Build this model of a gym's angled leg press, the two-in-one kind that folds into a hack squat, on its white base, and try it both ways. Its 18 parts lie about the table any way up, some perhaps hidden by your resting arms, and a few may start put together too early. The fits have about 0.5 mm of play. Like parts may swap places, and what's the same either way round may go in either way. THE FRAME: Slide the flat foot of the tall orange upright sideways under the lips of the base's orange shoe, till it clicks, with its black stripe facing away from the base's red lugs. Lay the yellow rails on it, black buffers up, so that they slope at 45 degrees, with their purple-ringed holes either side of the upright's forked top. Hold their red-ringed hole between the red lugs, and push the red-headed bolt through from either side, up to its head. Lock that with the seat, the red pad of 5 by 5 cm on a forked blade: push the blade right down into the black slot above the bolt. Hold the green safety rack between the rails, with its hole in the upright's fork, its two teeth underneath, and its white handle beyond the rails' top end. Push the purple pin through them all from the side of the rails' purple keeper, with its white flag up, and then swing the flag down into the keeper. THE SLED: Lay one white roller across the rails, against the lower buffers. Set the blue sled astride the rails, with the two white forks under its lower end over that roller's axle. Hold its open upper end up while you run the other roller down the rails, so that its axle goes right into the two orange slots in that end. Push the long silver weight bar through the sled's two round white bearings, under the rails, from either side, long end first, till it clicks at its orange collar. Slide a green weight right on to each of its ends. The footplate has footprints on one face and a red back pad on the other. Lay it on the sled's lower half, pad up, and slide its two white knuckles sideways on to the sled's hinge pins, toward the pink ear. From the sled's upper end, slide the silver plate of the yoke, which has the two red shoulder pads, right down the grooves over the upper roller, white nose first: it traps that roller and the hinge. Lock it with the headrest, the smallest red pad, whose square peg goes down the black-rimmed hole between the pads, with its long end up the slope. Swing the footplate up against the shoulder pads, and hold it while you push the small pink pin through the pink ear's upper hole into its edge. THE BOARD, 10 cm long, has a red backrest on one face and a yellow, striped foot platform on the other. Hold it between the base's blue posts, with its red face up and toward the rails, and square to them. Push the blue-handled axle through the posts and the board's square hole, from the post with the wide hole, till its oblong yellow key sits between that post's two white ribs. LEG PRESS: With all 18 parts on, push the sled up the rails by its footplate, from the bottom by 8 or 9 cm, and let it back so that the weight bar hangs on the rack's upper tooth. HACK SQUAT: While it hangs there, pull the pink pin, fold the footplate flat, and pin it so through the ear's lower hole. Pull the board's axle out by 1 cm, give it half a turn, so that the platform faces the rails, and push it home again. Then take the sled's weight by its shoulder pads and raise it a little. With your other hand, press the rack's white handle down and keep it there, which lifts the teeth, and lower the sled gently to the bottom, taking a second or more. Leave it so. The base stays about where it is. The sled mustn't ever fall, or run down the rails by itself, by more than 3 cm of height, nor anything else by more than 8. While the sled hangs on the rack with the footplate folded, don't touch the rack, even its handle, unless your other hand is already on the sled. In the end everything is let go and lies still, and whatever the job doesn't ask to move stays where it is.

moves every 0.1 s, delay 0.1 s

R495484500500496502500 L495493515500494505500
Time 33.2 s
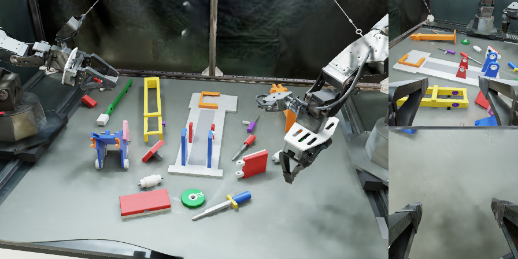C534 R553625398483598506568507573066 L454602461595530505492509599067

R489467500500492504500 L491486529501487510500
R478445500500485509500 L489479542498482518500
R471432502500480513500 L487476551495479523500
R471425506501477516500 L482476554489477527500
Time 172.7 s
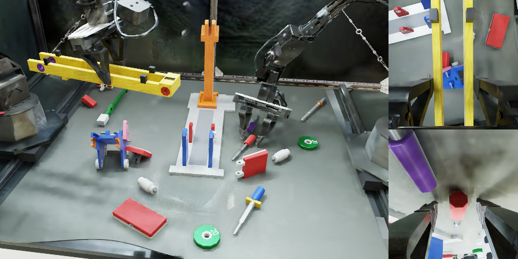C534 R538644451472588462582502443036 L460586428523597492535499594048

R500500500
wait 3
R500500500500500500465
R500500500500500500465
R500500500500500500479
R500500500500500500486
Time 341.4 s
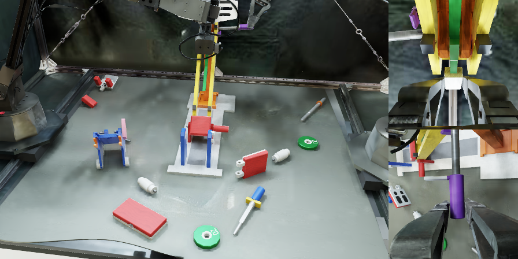C534 R538584501451579463511547587013 L514571516512524596599499488022

R500498499
hold
hold
hold
hold
hold
R499499499
L501501500
L501502501
L501503502
L501504502
L501504502
L501503502
L501503502
L501503502
L501503502
L501503502
L500503503
L500503503
L501503502
L501503501
L500503501
L500503501
L501503501
L501503501
L500503501
R500500500 L500503501
L500503501
L501503501
L501503501
R501499500 L500503501
L500503501
L501503501
L501503501
L500503501
L500503501
L501503501
L501503501
L500502501
hold
L500501501
L500500501
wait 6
L500502500
L500503499
L500504498
L500505497
L500504497
L500504497
L500504497
L500504497
L500504497
L500504497
R500500500 L500504497
L500504497
L501504498
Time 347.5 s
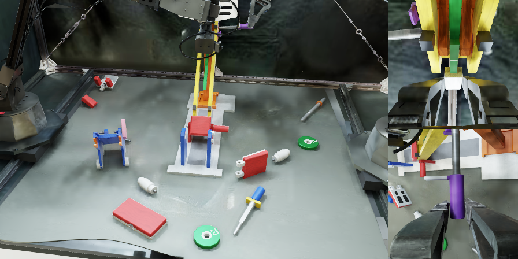C534 R538584501450579463510548587013 L514571516512523596599498488022

L501504498
R500500501 L501503499
L501503499
L501503499
L501503499
R499501501 L501503499
L500503499
L501503499
hold
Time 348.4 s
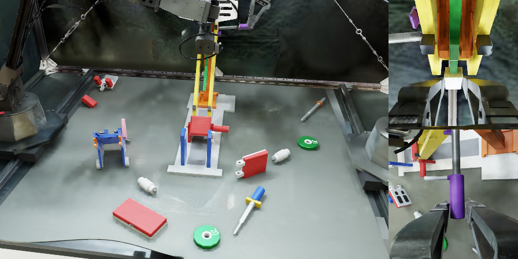C534 R538584501450579463510548587013 L514572516512523596599499488022

hold
hold
hold
L500500499
L501499500
hold
hold
hold
hold
R500499500
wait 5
R498499500
R496499500
R495500501
R495499501
R493499500
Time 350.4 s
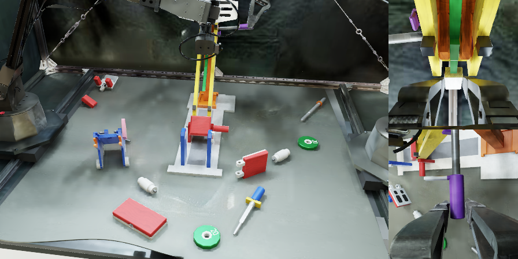C534 R538584501451579463510547587013 L514572516512524596599499488022

R491499500
R500500500
R500500500500500500500
R500499499
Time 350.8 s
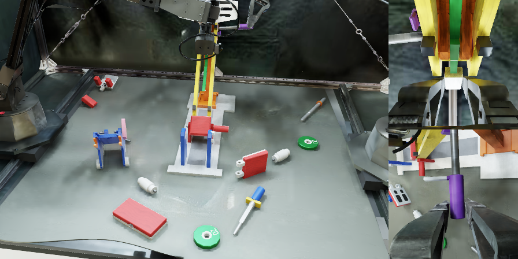C534 R538584501452579463510547587014 L514572516512524596599499488022

R501499499
hold
R503499499
R504499499
R507499498
R506499499
R506499499
R505499500
R505499500
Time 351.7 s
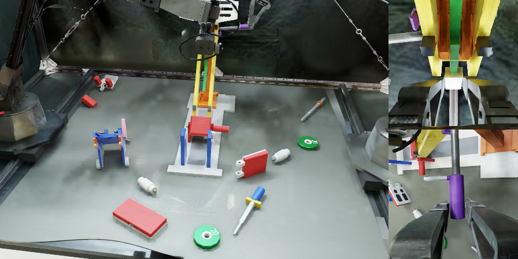C534 R538584501452579463510547587014 L514572516512524596599499488021

R505499500
R505499500
R505499500
R504498500
R504499500
R504498500
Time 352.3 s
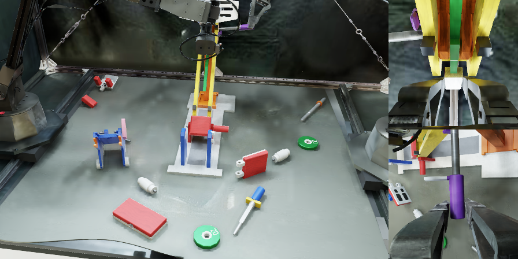C534 R539584500452579462510548587014 L514572515513524596599498487021

R504498501 L499499501
R503499501 L499500502
R503499502 L499500502
R503499502
R503499502 L499500502
R503499502 L499500502
R503499502
R503499501
R502499502
R502499502
R502499501
R502499501
R502499501
R502499501
R502499501
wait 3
R502499500500501501500
R503498500500502502500
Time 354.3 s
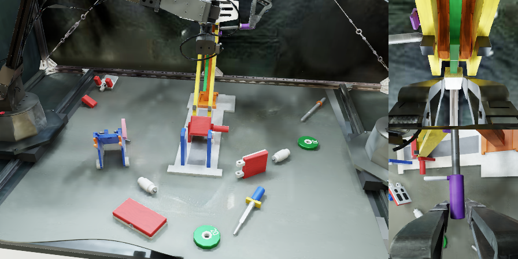C534 R539584500451579463510547587014 L514572515513524596599498487022

R503497500500502503500
R502499500
hold
hold
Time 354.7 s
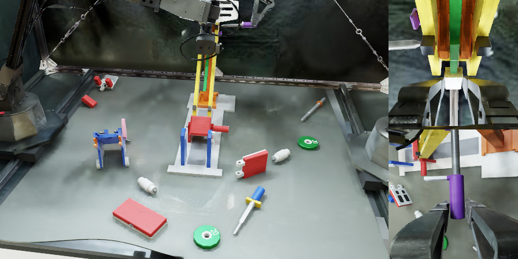C534 R540583500449578464511547587014 L514572515513524596599498487022

hold
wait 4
R498500500502500498500
R496500501503500498500
R496499501503500498500
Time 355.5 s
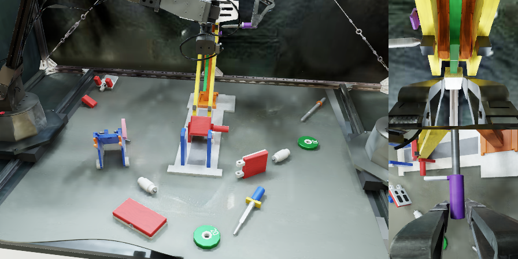C534 R541583501449578465511547588014 L514572515513524596599498487022

R496498499
R496497499
R497496500
R497496500
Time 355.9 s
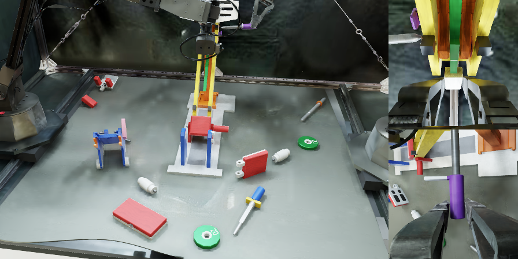C534 R540584501450579466512546588014 L514572515513524596599498487022

R497496500
R497496500
R497496500
R497496500
R497497499
R498498499
hold
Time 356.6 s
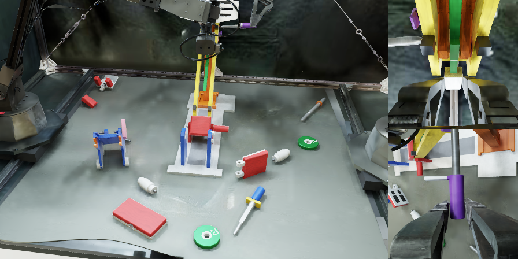C534 R540583501450580466512545589014 L514572515513524596599498487022

hold
hold
R499499501
R499498501
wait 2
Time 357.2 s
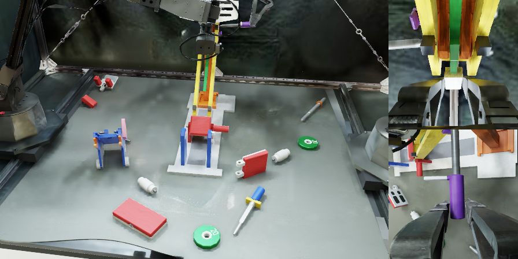C534 R540583501450580467512544589014 L514572515513524596599498487022

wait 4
R499502500
hold
R500502500
R500502500
R500502500
R500502500
R500502500
R500502500
R499502501
R499503501
R499503500
hold
hold
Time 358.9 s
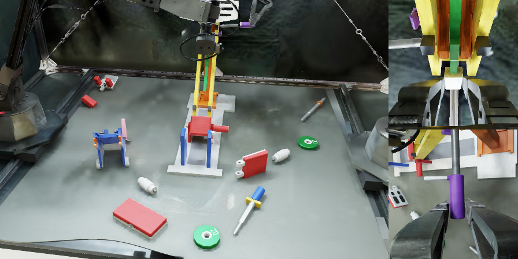C534 R539583501450580467512544589013 L514572515513524596599498487022

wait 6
R499500500
R498500500
R498500500
R498499500
R497498500
R497497501
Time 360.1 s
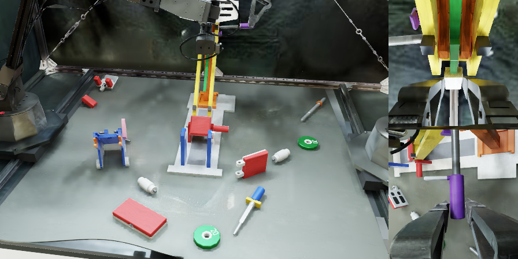C534 R539584501450580466512545589014 L514572515513524596599498487022

R496497501
R496496500
R496496500
R494497500
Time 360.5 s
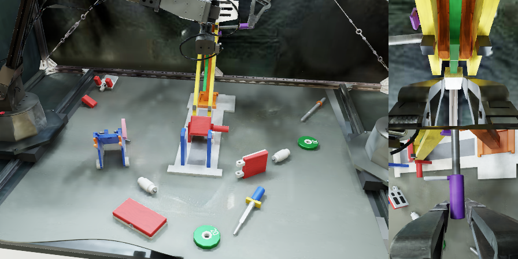C534 R538584501450580466512545588013 L514571516512524596599499488022

R492497500
R491497501
R500500500500500500500
R500500500
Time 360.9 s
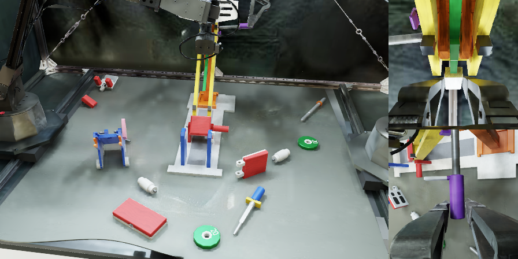C534 R538584501451580466512545588013 L514572516512524596599499488022

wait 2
R501500500
R503500500
R505499500
R505498500
R504498500
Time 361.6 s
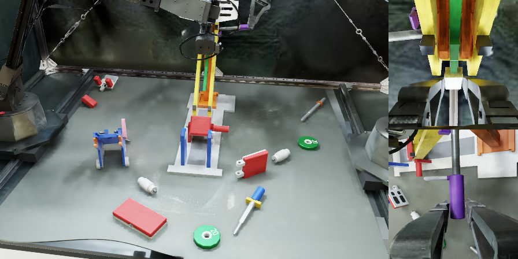C534 R539585501451580465513546588013 L514572516512524596599499488022

R504497500
R503496500
R504495501
R504495501
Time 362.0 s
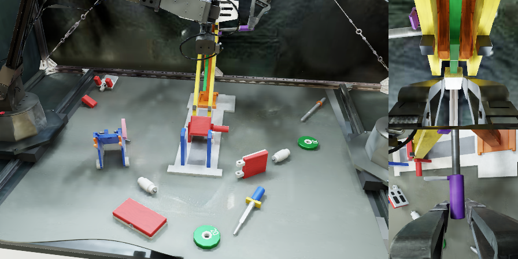C534 R539585501451580465513546588013 L514572516512524596599499488022

R503496501
R503497501
R503497501
R503496501
R503497501
R503497501
R503496501
R502497501
R502497501
R503497501
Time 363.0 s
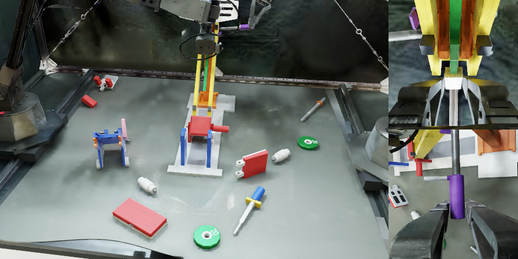C534 R539584501451580465512545588014 L514572516512524596599499488022

R502498502
R502498501
R502498501
R502498501
R502498501
R502498502
R502499501
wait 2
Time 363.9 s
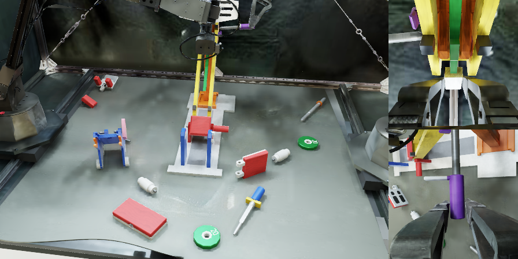C534 R539584501451580466512545588013 L514572516512524596599499488022

hold
R501498499
R503497498501499500500
R503497498
R502498499
hold
R502501500
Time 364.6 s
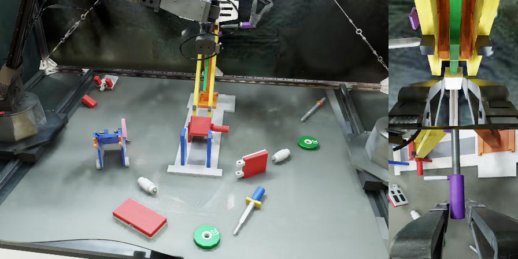C534 R540583501451580466511544589013 L514572516512524596599499488022

hold
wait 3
R499500501502499500500
R497500501503499500500
R497500501
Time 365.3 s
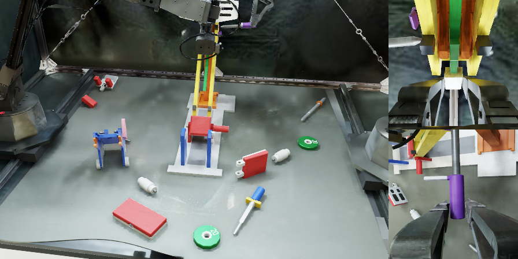C534 R540583501451581467511544589013 L514572516512524596599499488022

R497500500
R497500499
R497500499
R497500499
R497500499
R497500499
R497500499
R497500499
R497500499
R497500499
R497500499
R497500499
R497500499
R497500499
R498499499
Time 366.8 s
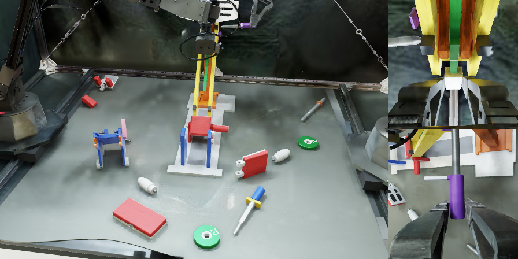C534 R540583501451581468511542590013 L514572516512524596599499488021

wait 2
R499500501
R499499502
R499499502
R499500502
hold
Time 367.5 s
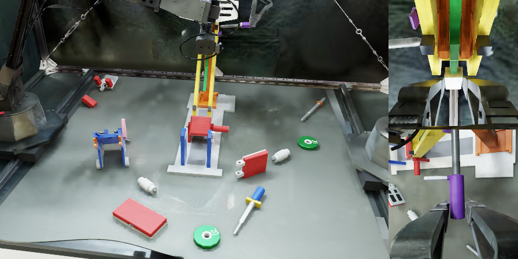C534 R539583501451581468511542590013 L514572516512524596599498488021

hold
hold
hold
hold
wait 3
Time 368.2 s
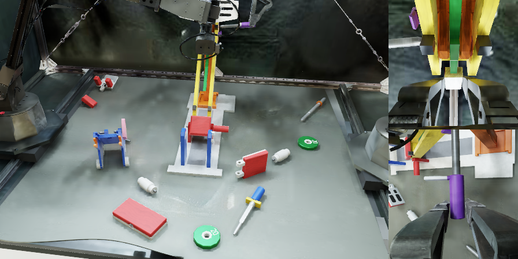C534 R539583501451581468511542590013 L514572516512524596599498488021

hold
R499500500
R499500499
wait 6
R500501499
R499501499
R498500499
R498500500
R498500500
R497500500
R496499500
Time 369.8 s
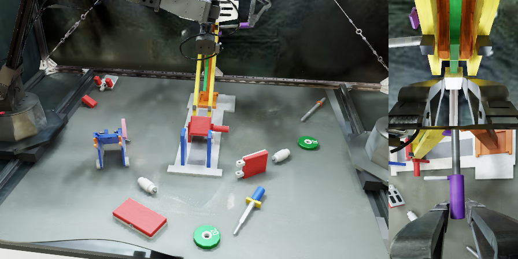C534 R539583501451581468511542590013 L514572516512524596599498488021

R496500500
R495500500
R494499501
R492500501
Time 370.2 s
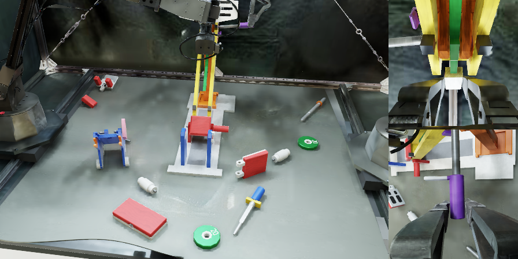C534 R538583501451581468511542590013 L514571516512524596599499488021

R500500500
R500500500
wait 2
R501499500
R503499499
R505499499
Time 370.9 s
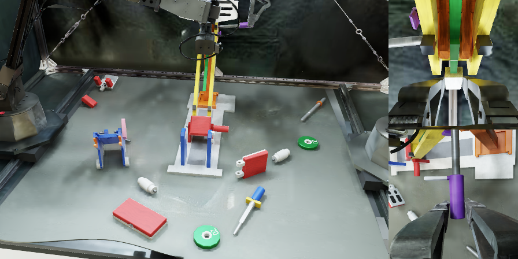C534 R538583501452581468511542590013 L514571516512524596599499488021

R505499500
R504499500
R503498500
R502498500
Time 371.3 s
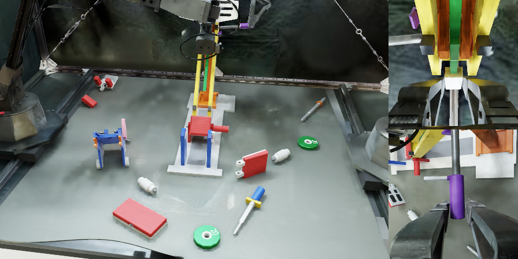C534 R539584501452581467511543590013 L514572516513524596599499487021

R502498500
R503497500
R503497500
R503497500
R503498500
R503497500
R502498501
R502499501
R502499501
R502499501
R502499501
R502499501
R502499501
R502499500
hold
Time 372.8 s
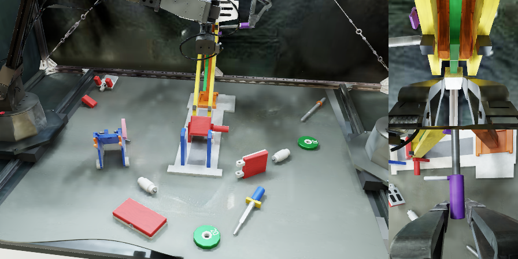C534 R539583501451581468510542590013 L514571516512524596599499488021

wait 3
R502498501
R503498500
R503498500
R501498500
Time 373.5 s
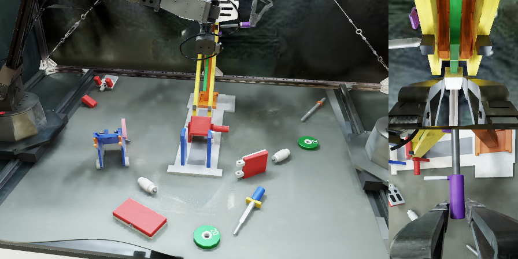C534 R540583501451581468511542590013 L514571516512524596599498488021

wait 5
R498500500501501500500
R497500501
R497499500
R498500499
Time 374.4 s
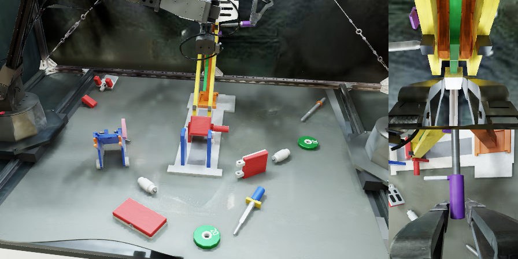C534 R540582501451581469511542590013 L514571516512524596599498488021

hold
hold
hold
hold
hold
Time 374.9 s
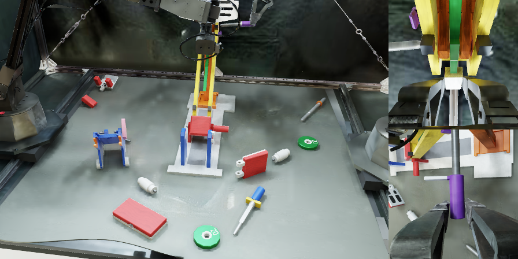C534 R540582501451581469512542590013 L514571516512524596599498488021

R499500498
R498500498
hold
hold
hold
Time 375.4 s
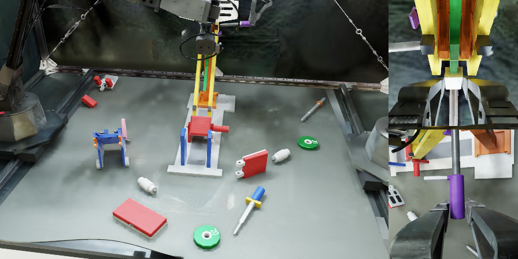C534 R539582501451581469511541590013 L514571516512524596599498488021

hold
hold
hold
hold
hold
R500501501
R499502501
R499502502
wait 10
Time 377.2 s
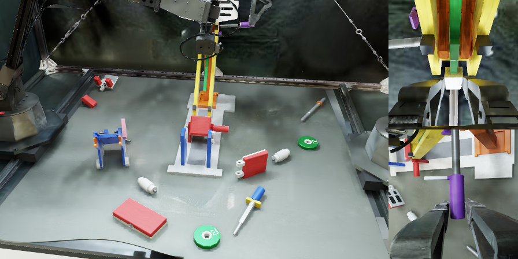C534 R539583501451581469512542590013 L514571516512524596599498488021

hold
R500498500
R500498501
hold
R500498500
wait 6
R499499500
R498499501
R497499500501499500500
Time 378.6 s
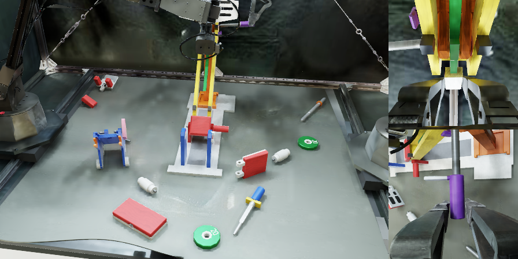C534 R539582501451581469512541590013 L514571516512524596599498488021

R497500500
R497501499
R497501500
R498501501
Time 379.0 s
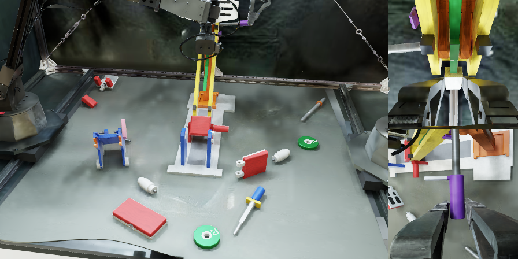C534 R538582501451582469511541591013 L514571516512524596599498488021

R496501500
R496501500
R494501500
R494502500
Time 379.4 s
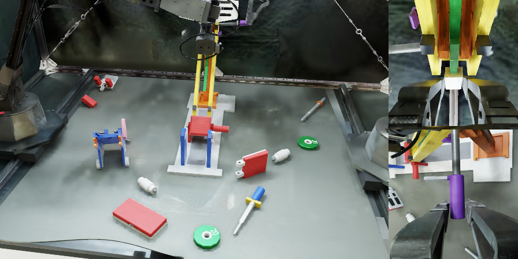C534 R537582502451582469511541591013 L514571516512524596599498488021

R493502500
R495501500
R495501501
R494501500
